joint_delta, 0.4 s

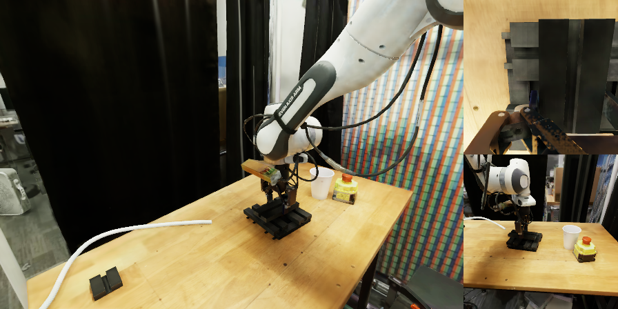R joints 13 19 -12 -125 6 141 87, 551 9 56, -3 1 -100, 100 0 -3, 64. Camera 85 488 494, 78 -51 -35, -56 -83 -4

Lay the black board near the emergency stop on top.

R500521502498502538498460
